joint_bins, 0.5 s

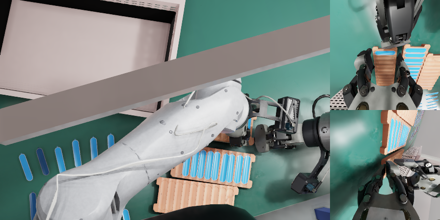R joints -73 -26 37 -82 -153 20 -43, 275 -239 21, 13 80 -58, 9 58 81, 0. L joints 27 -114 4 -34 50 -43 -39, 308 -221 37, -13 -33 -94, -93 36 0, 62. Camera 205 -17 1186, 15 -4 -99, -23 -97 0

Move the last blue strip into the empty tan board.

128 128 128 128 128 128 128 0 131 122 132 141 133 126 137 133
